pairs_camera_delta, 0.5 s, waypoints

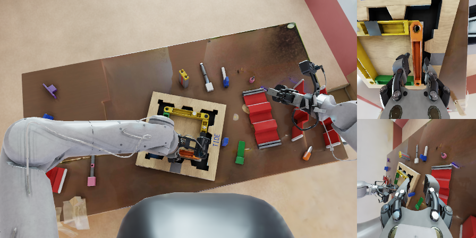R 321 -94 897, -67 -36 65, 70 -3 71, 37. L 3 122 961, 25 30 92, -21 94 -25, 35. Camera 1005, 0 -28 -96

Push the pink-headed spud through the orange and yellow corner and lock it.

R: position x=+0 y=+0 z=+0 rotation rx=+0.0 ry=-0.1 rz=+0.0 grip=+1 | L: position x=-17 y=-9 z=-33 rotation rx=+0.0 ry=-0.8 rz=-3.4 grip=+1
